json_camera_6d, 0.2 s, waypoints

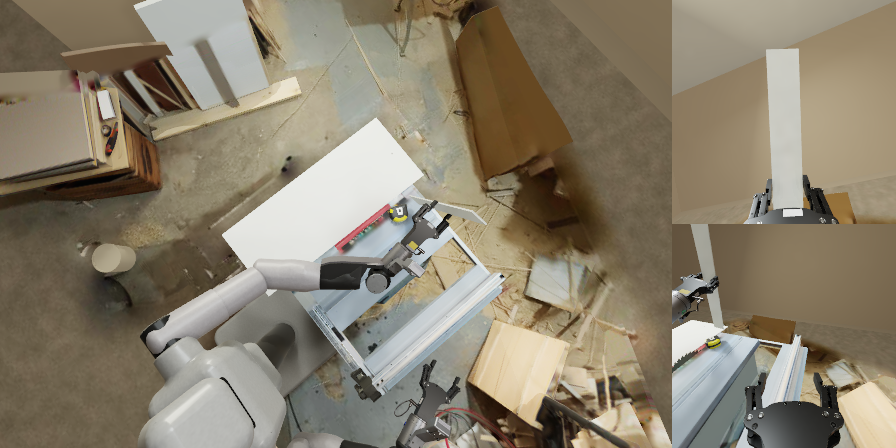R 305 419 941, 57 -74 36, 81 58 -8, 70. L 287 -35 920, 65 -74 -14, 76 63 16, 46. Camera 1201, 0 -14 -99
{"right": {"position": [0.305, 0.419, 0.941], "rotation": [0.152, -0.335, -0.930, 0.810, 0.581, -0.077], "gripper": 0.070}, "left": {"position": [0.287, -0.035, 0.920], "rotation": [0.033, 0.210, -0.977, 0.757, 0.633, 0.161], "gripper": 0.046}}

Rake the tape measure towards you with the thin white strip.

{"right": {"position": [0.305, 0.419, 0.941], "rotation": [0.152, -0.335, -0.930, 0.810, 0.581, -0.077], "gripper": 0.070}, "left": {"position": [0.286, -0.037, 0.921], "rotation": [0.033, 0.212, -0.977, 0.758, 0.631, 0.163], "gripper": 0.000}}
